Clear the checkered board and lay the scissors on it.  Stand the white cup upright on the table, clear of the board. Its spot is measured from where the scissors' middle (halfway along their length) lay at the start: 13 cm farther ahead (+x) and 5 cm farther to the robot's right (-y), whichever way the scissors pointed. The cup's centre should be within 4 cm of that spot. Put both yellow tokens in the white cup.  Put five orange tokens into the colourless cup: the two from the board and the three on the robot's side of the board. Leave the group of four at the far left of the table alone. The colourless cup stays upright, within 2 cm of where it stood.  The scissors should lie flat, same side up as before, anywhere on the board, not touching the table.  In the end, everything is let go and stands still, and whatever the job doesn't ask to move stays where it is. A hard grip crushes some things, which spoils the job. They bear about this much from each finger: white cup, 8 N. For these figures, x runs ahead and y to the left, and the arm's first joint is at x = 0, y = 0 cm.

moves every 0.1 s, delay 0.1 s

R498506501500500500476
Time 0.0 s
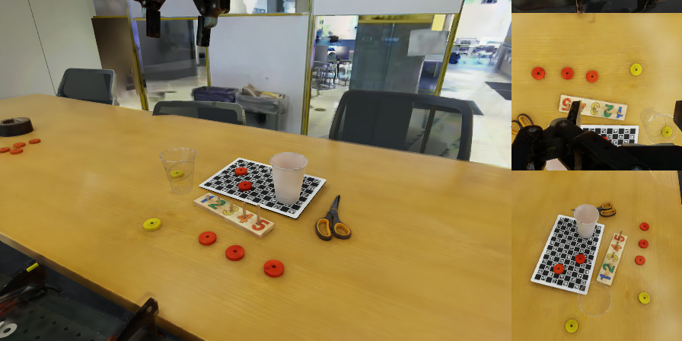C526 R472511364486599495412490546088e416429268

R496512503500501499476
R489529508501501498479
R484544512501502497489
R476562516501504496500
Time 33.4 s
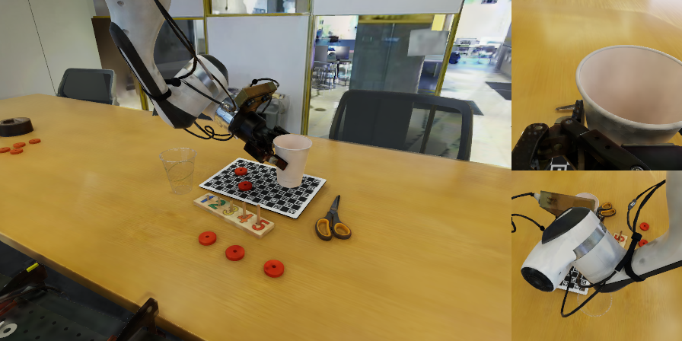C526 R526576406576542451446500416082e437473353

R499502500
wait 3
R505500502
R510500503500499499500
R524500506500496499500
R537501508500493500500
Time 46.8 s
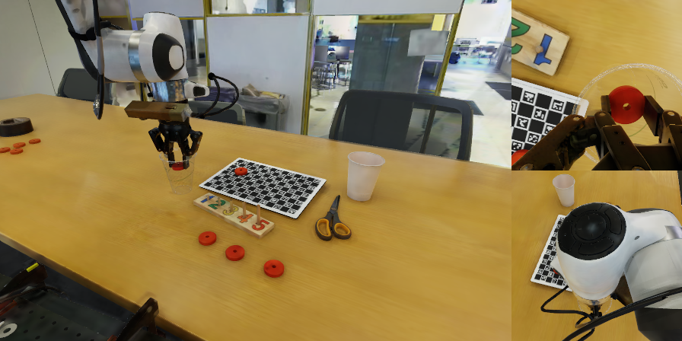C526 R451587425500600499403500523037e437449333

hold
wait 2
R500499500500500500514
R500499500500500500506
R500499500500500500506
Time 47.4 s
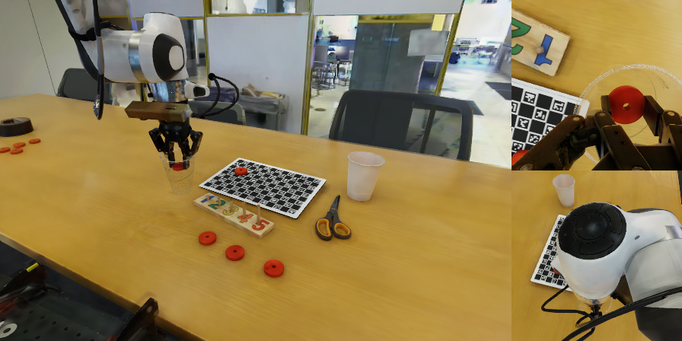C526 R451588425500600499403500523039e437449333

hold
R500492500
R500485500
R500467499
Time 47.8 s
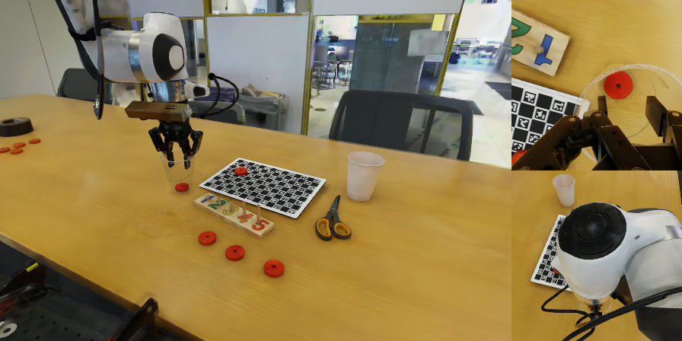C526 R451587425500600499403500523042e436448333

R499450498
R506443500
R512441502
R530458512498499503500
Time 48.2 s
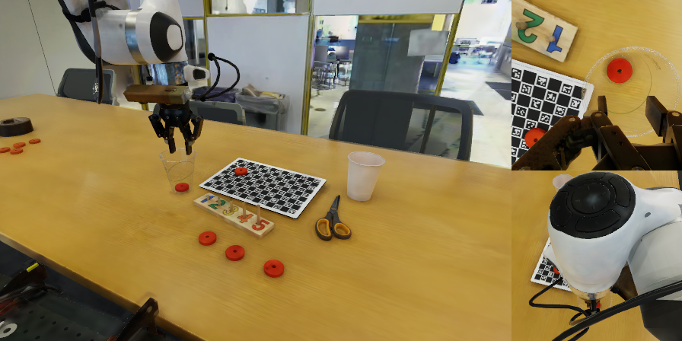C526 R453576427503600501403502524042e435445329

R546476522498499504500
R559505530498499504521
R566528536497498504521
R564549540497498505519
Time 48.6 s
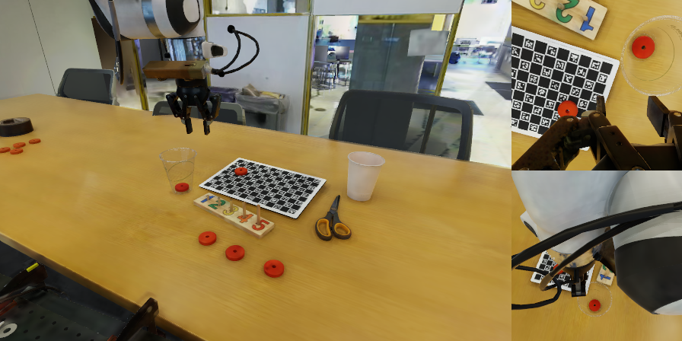C526 R467567431504600502403504525050e438445328

R561560542497498505509
R551566539497498505500
R543567536498497505500
R527560528498497504500
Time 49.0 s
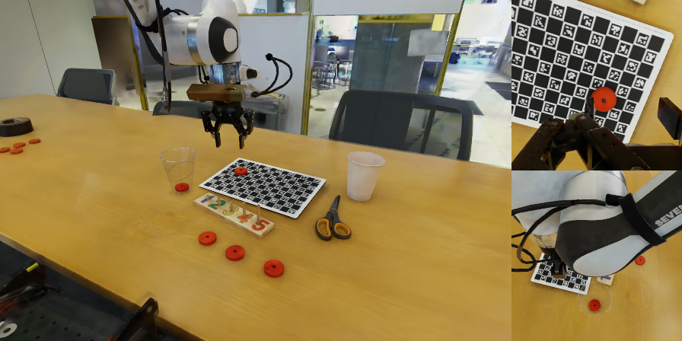C526 R485582439504600501403503525064e447459339

R515552521499498504500
R507538516499498503500
R503528513500498503500
R503518512501497502500
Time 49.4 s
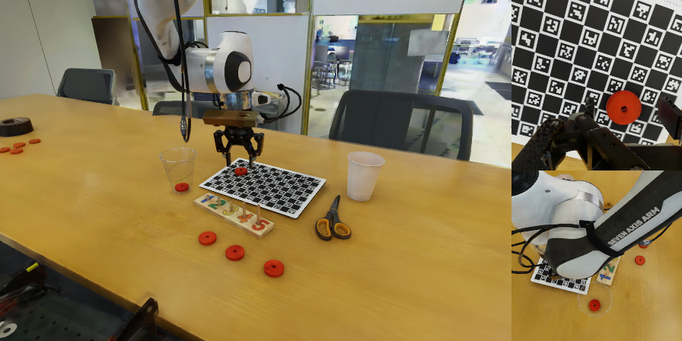C526 R490597443502600499403502525064e451471346

R502512510501497502500
R502508509501498502500
R501506508501498502500
R501504508501498502500
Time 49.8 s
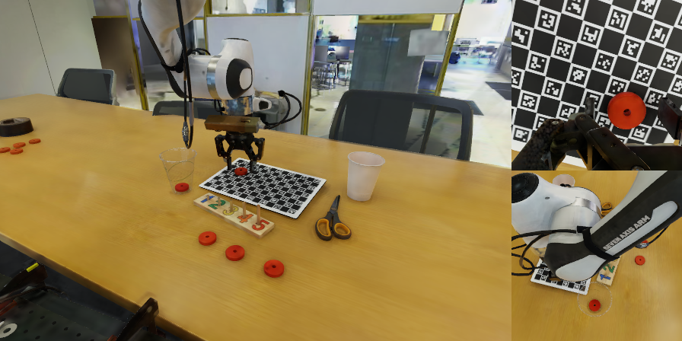C526 R490600443502600499403502525064e452474348

R501504507501498502500
R501504507501498502500
R501505507501498502500
R500505506
R499504504
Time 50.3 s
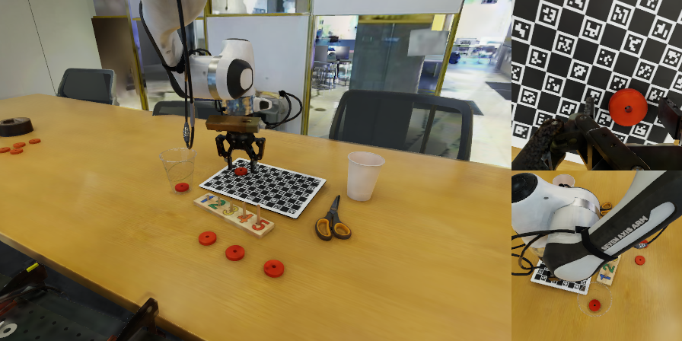C526 R491601444502600500403502524064e452475348

R499502502
hold
hold
R499498499
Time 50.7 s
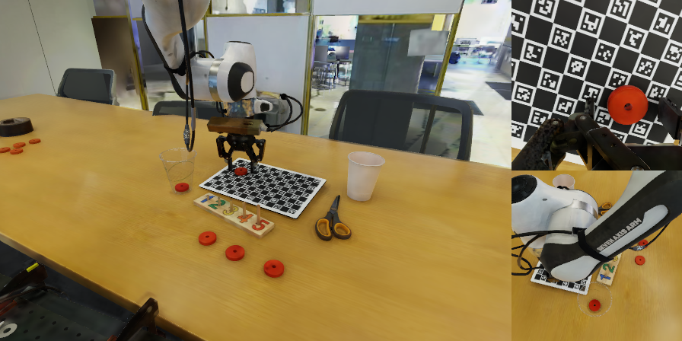C526 R491602446500600500403500523064e453477349

R499498498
R499499497
R499499497
R499499497
R499499497
R499499497
R499499498
R499499498
R499499499
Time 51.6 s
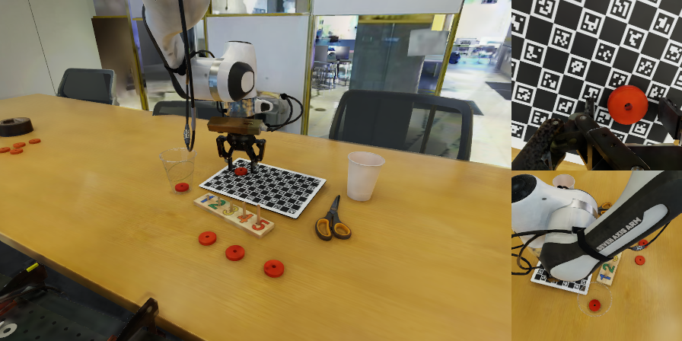C526 R491602446500600500403500523064e453477349

hold
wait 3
R500498499500500500460
R500497499500500500460
R500497499500500500460
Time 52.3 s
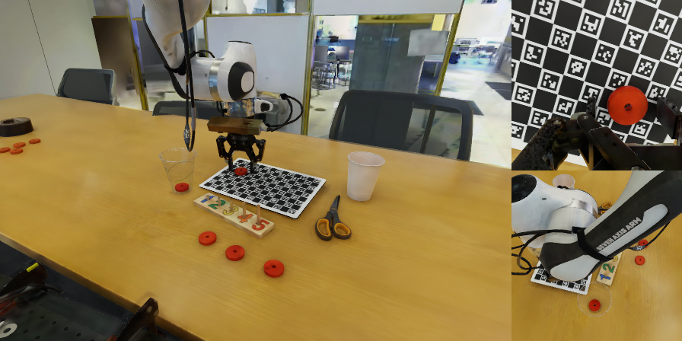C526 R491602445500600500403500523056e453477349

R499497499500500500460
R499492499499500500460
R499487499499500500463
R495471497500500500463
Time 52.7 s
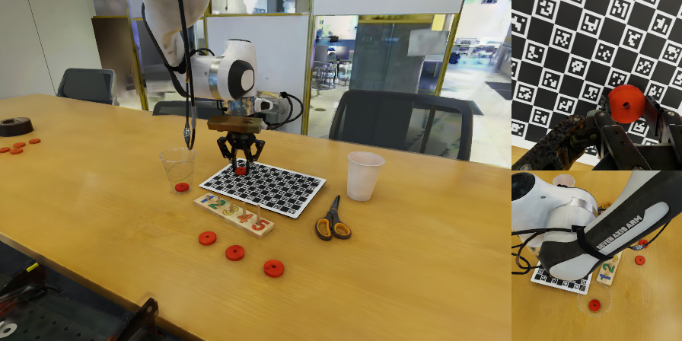C526 R491600445500600500403500523037e452476348

R490456495500500500463
R474445485
R459440474
R446439465
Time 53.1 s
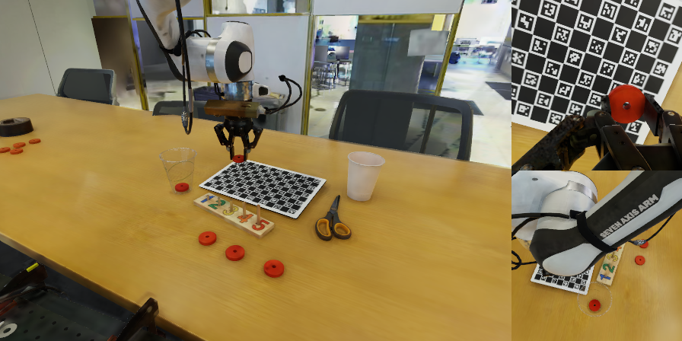C526 R487587445499600500402499522037e449467344

R438440458
R432450452
R429460449
R434482450
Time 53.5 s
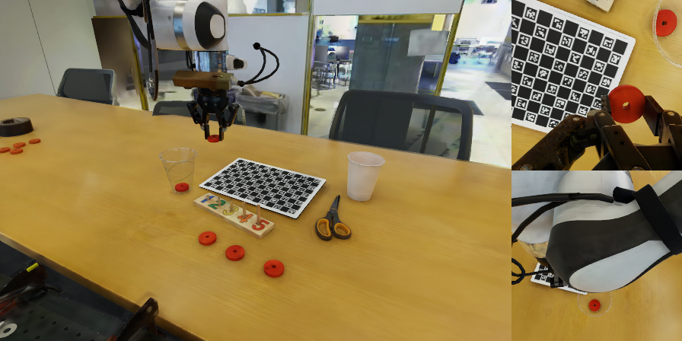C526 R470572438499600500402499521037e442453336

R441499454500503498490
R459523467502503498490
R475541478503503498490
R490547489503503499490
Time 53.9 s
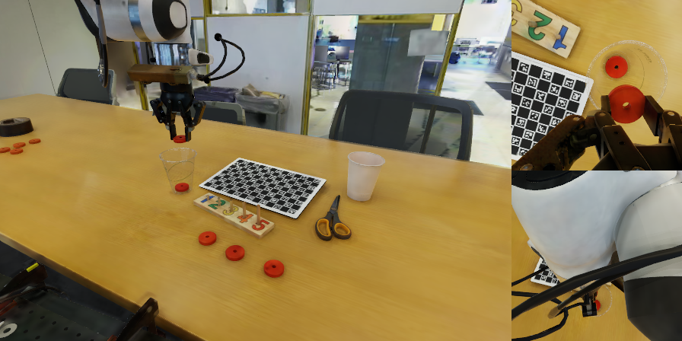C526 R451572425499600497402499521037e435444328

R499546497503502498490
R504537504503502498490
R505530507503502497490
R505521508503502497490
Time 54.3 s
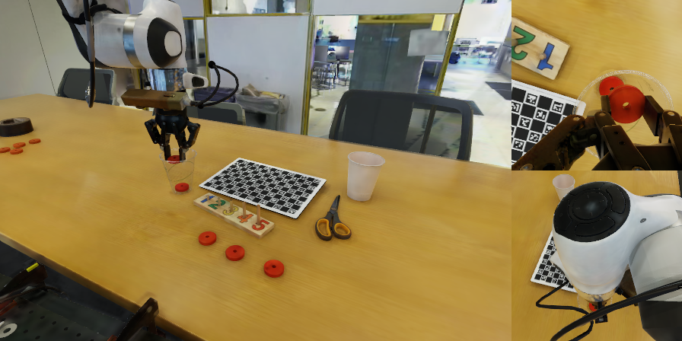C526 R449583422497600497402498522037e435446330

R505515509503501497490
R505510509503501497490
R505507509503501496490
R506506509503501496490
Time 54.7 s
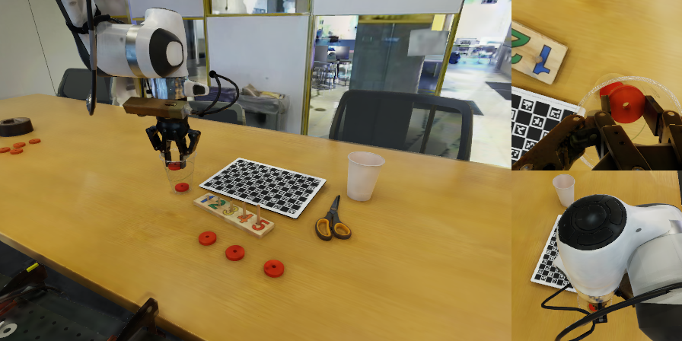C526 R449586422497600497402498522037e436447332

R506505509503501496490
R505505509503501497490
R505505509503501497490
R504505507503501497490
R502505505
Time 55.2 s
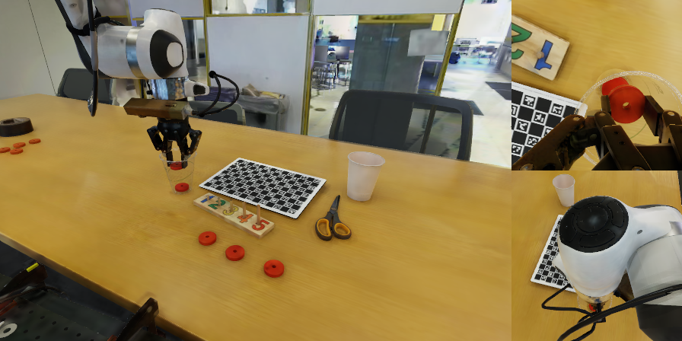C526 R450586423499600498403499522037e436448332

R501503503
hold
hold
R501498500
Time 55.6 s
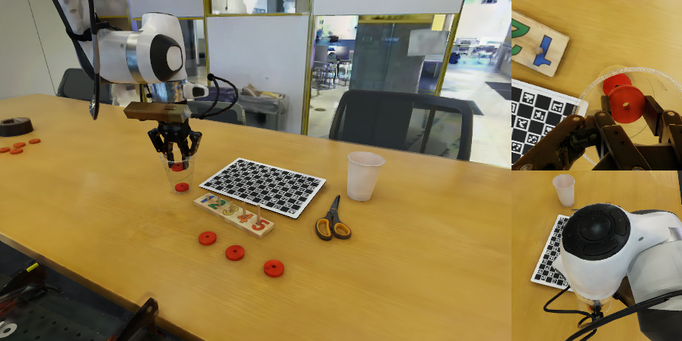C526 R451588424500600500403500523037e436448333

hold
hold
hold
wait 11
R500500499499500500514
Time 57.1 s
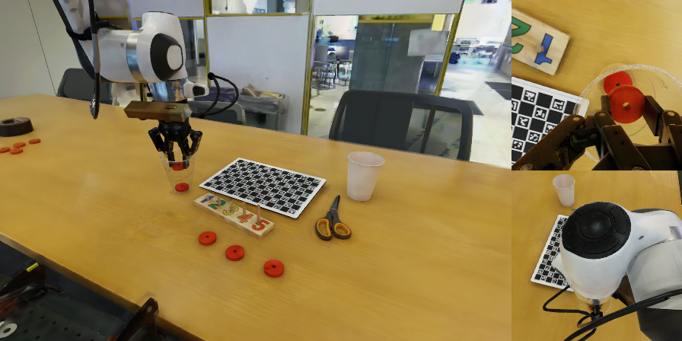C526 R451587425500600500403500523037e436448333

R500500499499500500506
R500500499499500500506
hold
R500493499
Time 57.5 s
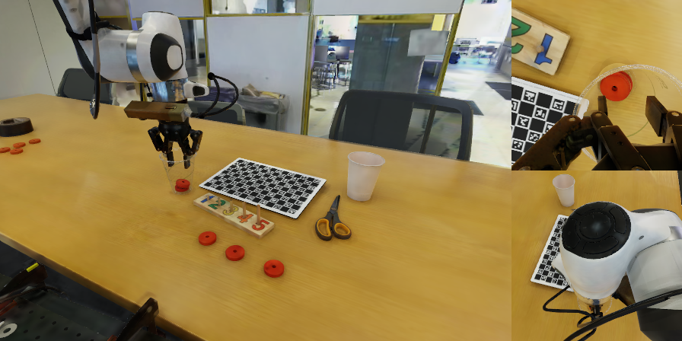C526 R451587425500600500403500523042e435448333

R500487499
R500468499
R499452499
R502444491
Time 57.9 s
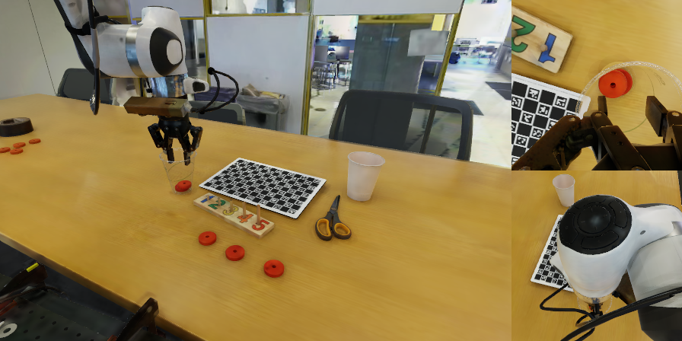C526 R452581425501600500403501523042e434445330

R505444482
R513462461
R520480442500500503500
R525505426500499504521
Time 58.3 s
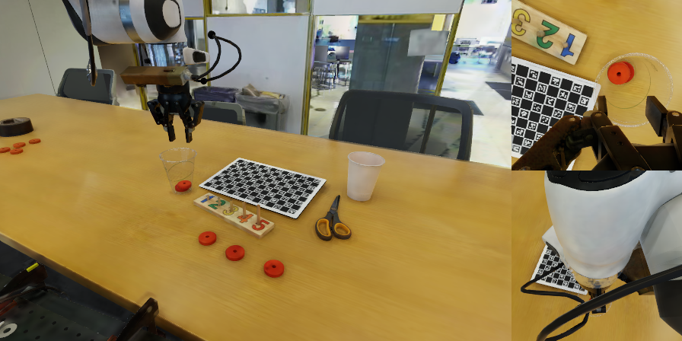C526 R456567419503600499403503524042e433439321

R528522418500499503521
R528535420502499502519
R526542423503499502509
R525545427503499502500
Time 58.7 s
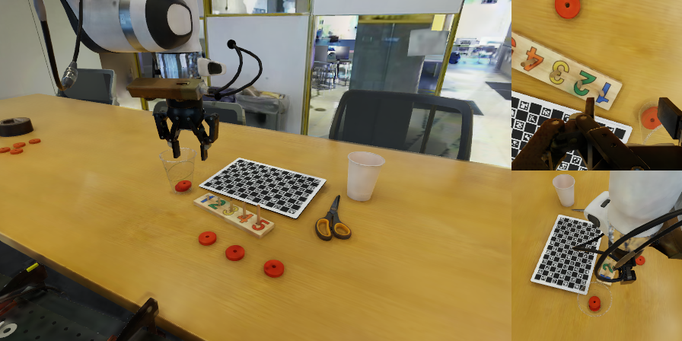C526 R465574399501600497403502523064e433435313

R525545429503499502500
R523547440504500501500
R520550451504500501500
R512550470503500501500
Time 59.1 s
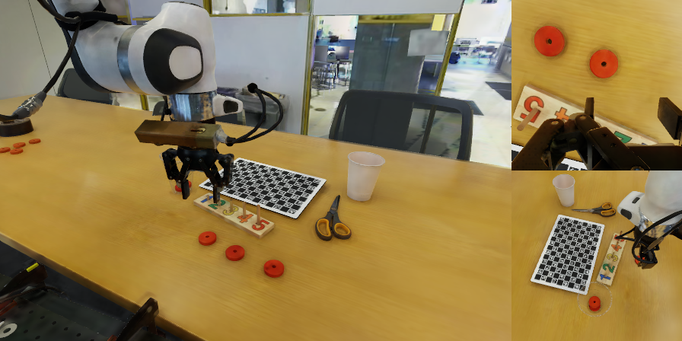C526 R474587377500600497403501523064e437436311

R506548485
R503540497
R502533503
R504523505
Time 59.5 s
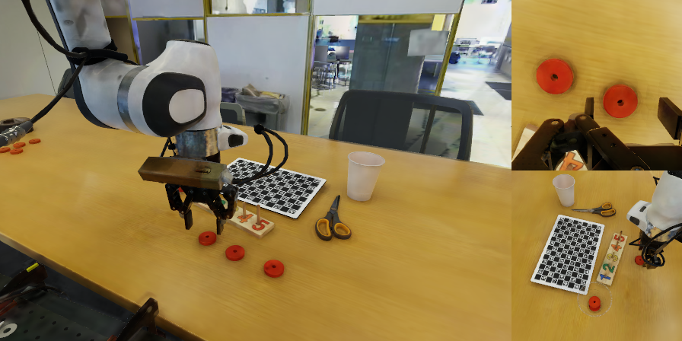C526 R475599370499600497403500524064e443440317

R506517506
R507511507
R507507506
R506505505
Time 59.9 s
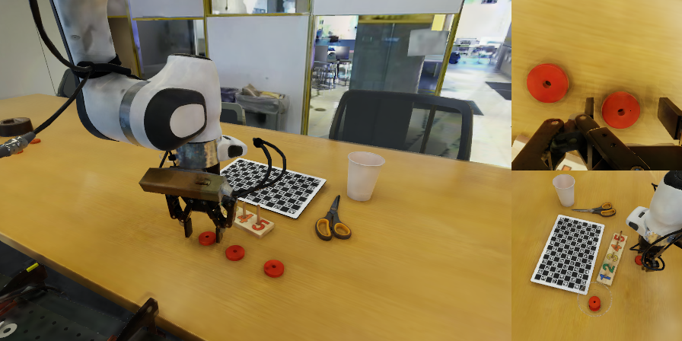C526 R474604370499600497403500524064e445442320

R506505505
R506505505
R506505505
R505505503
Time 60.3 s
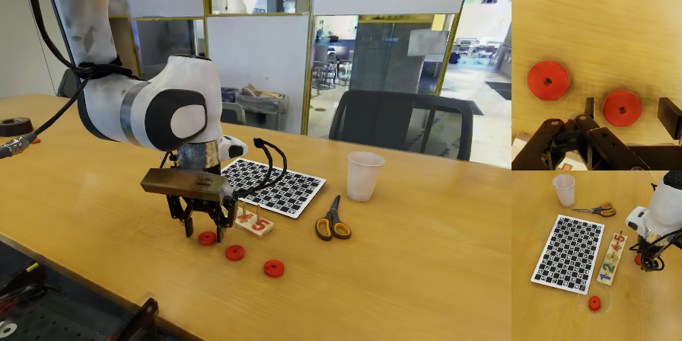C526 R475604371499600498403500523064e445443320

R503504502
R501502501
hold
hold
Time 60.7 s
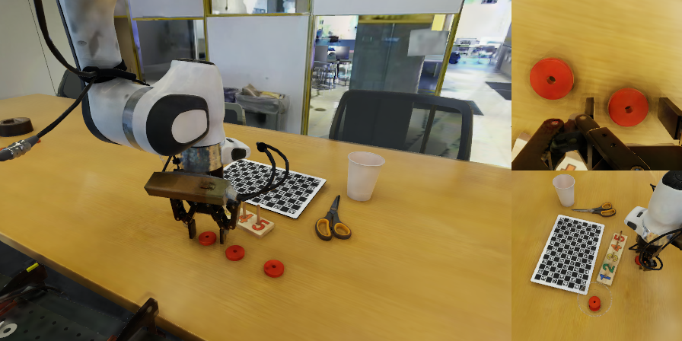C526 R476605371499600499403500523064e446444322

hold
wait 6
R500498499500500499460
R500498500500500500460
R499498500500500500460
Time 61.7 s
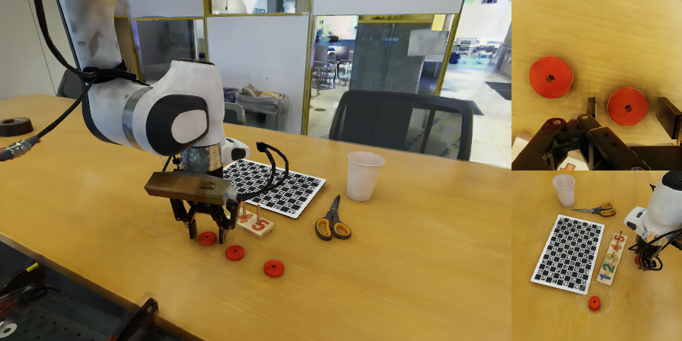C526 R476605372500600499403500523056e446444322

R499498500500500500460
R499493499500500500460
R498487498500500500463
R496471504500500500463
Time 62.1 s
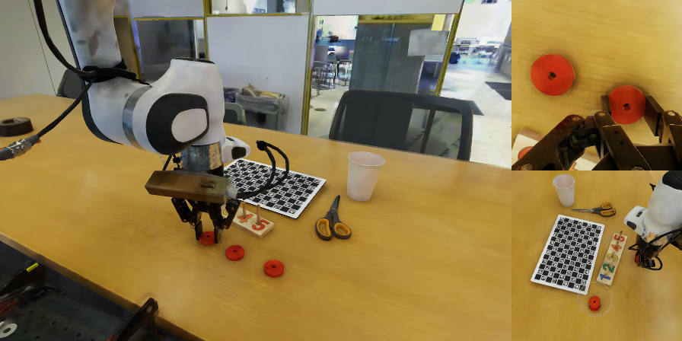C526 R477604372500600500403500523037e445443321

R492456507499500500463
R482446523
R473441537
R467441551
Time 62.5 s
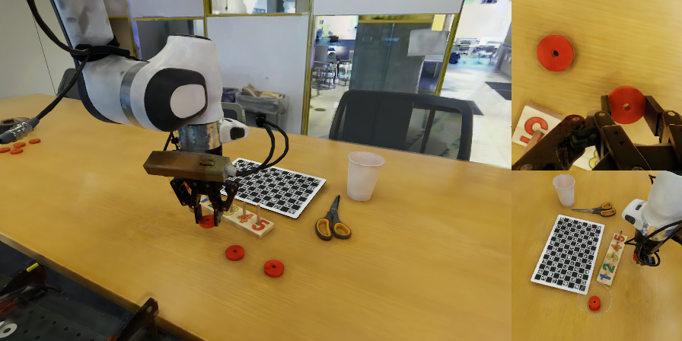C526 R474592379501600501402501522037e439438315

R465444558
R466448561
R469451562498502501490
R469461565498502501490
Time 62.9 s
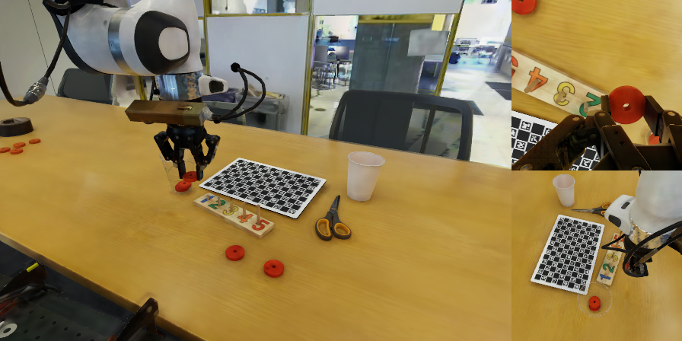C526 R464577395501600502402501521037e432435312

R469469568497503501490
R471489564497503501490
R475507561496502501490
R484533546496502501490
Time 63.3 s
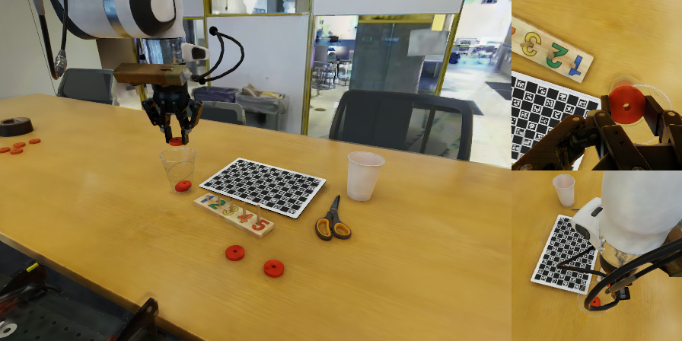C526 R452565416500600503402500521037e430437316

R493551532496502500490
R501557518496502500490
R506554512497502499490
R508543510
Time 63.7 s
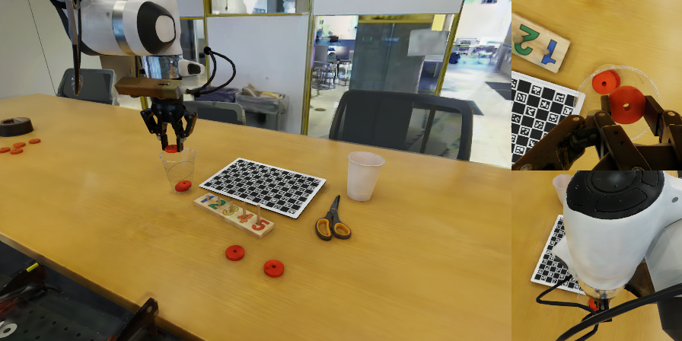C526 R449578422498600500402498521037e432442327

R508532509
R507521508
R507515507
R506510506
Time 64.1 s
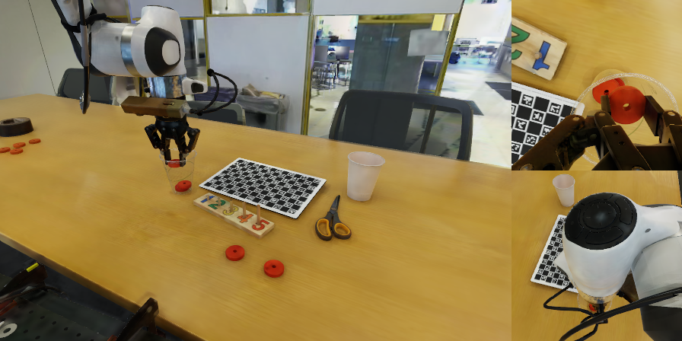C526 R449585423498600499402498522037e434446331

R506508506
R506507505
R506507505
R506507505
R506507505
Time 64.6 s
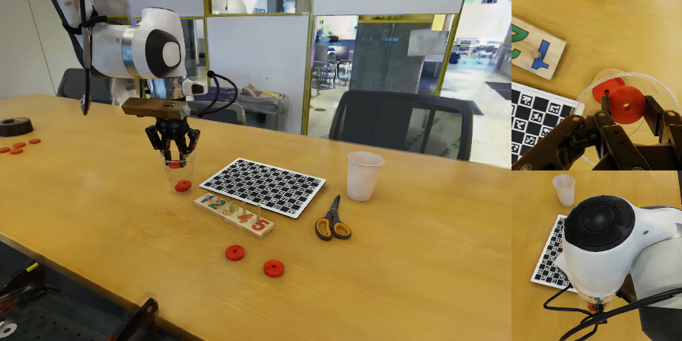C526 R449585423498600500402498522037e434447332

R505506504
R503505503
R502503502
hold
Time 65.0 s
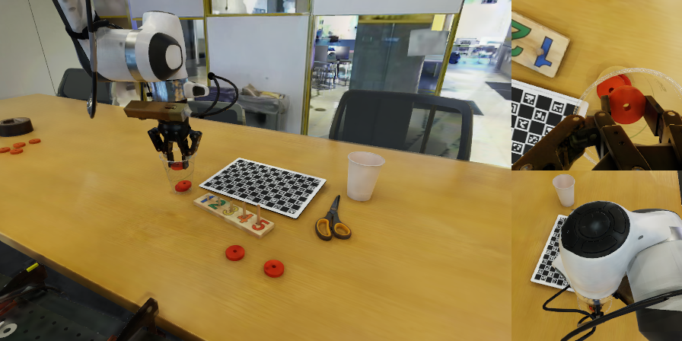C526 R451587424500600499403500523037e435448333

hold
R500498500
R500498499
R499499499
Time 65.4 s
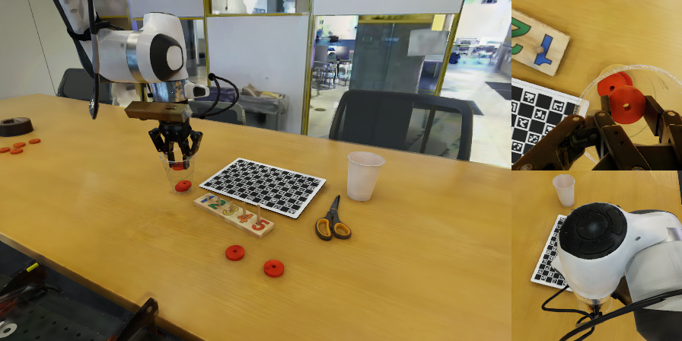C526 R451587425500600499403500523037e435448334

R499499498
R499499498
R499499498
R499499498
R499499498
R500499498
R500499498
R500499498
R500499498
R500499498
R500499498
R500499498500500500514
R500499498500500500505
R500498498500500500505
R500498498
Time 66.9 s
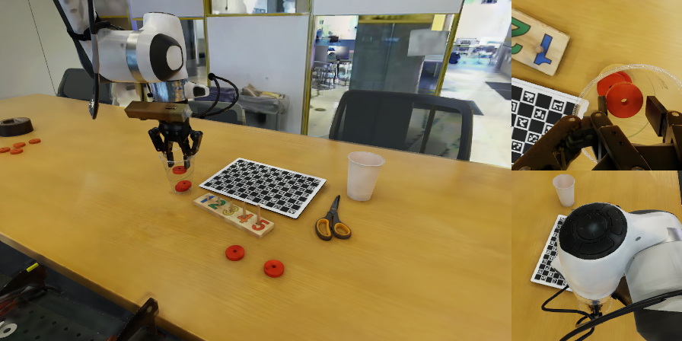C526 R451587425500600499403500523042e435448334

R500492498
R500486499
R500468499
R499452498
